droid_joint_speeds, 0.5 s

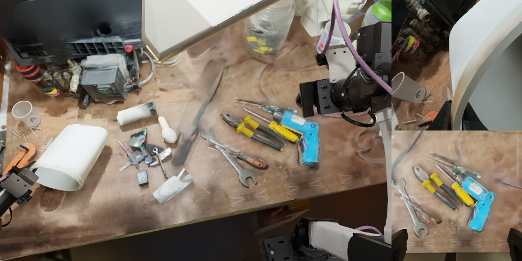R joints -14 74 91 -79 -7 -11, 275 -357 306, 48 0 -88, -2 -100 -1, 90. L joints 34 91 26 24 60 73, 332 356 99, 79 -52 -33, -61 -58 -55, 8. Camera -18 -19 857, 44 -9 -90, -20 -98 0

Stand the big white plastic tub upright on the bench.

[0.00, 0.00, 0.00, 0.00, 0.00, 0.00, 0.00, 0.00, -0.19, 0.09, -0.29, -0.01, 0.01, 1.00]
